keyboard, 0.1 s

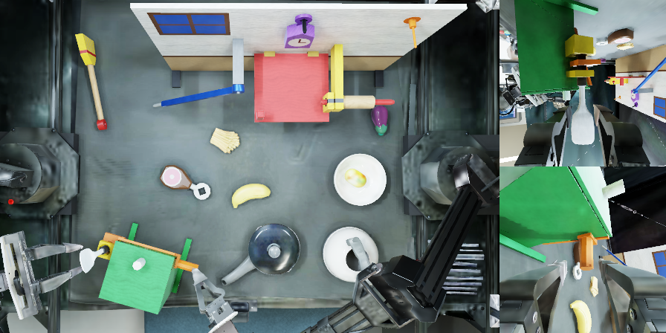R -90 753 -208, -58 31 75, 12 -89 45, 35. L -309 702 -159, 95 23 22, -22 -3 98, 29. Camera 868, 2 100 2, 100 -2 0

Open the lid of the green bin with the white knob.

R> d9 r3 s1 k2 q1 L> a6 r11 s3 k1 q1 j1
